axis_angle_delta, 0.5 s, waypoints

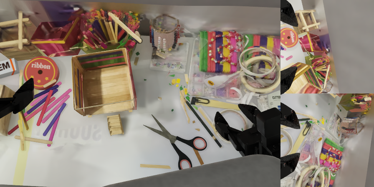R 353 -194 85, 70 27 -67, 38 -93 2, 58. L 376 330 250, 78 -22 -58, -28 -96 -1, 92. Camera 153 36 897, 28 2 -96, 6 -100 0

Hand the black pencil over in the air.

right position: -2.8 4.4 -4.5; rotation: -0.17 0.45 0.88 17.7; gripper: 1.4
